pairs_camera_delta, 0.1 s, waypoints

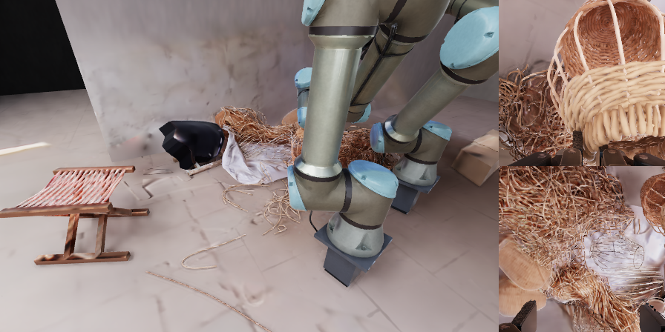R 482 -476 1031, -32 58 75, -75 32 -58, 88. L 310 -168 1016, 39 40 83, -80 -30 52, 13. Camera 670, 0 -86 -50

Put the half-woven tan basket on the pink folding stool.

L: position x=-178 y=-52 z=-25 rotation rx=-0.1 ry=-18.1 rz=-10.6 grip=-13
